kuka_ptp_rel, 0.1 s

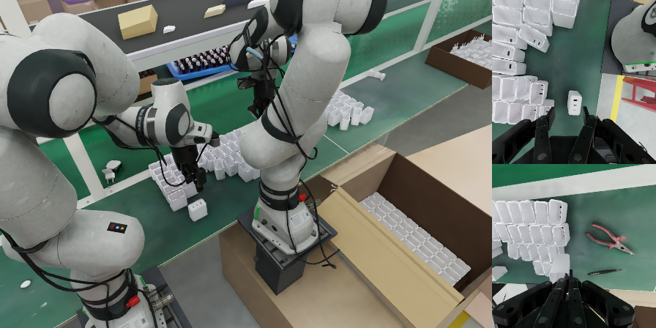R joints 1 -17 -33 -156 -11 124 -18, 267 -413 147, -25 14 -96, -8 -99 -13, 3. L joints -41 -10 -18 -157 -18 143 39, 184 -71 123, -14 -3 -99, -98 -11 14, 56. Camera -465 197 901, 57 -41 -71, -58 -81 0

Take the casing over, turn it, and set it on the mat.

R: PTP_REL {A1 0.68, A2 -1.53, A3 -1.03, A4 -0.57, A5 2.32, A6 -0.92, A7 -3.69}
R: GRIP(0.1)
L: PTP_REL {A1 -0.56, A2 -0.96, A3 2.62, A4 -0.39, A5 -4.89, A6 -0.35, A7 4.70}
L: GRIP(56.2)
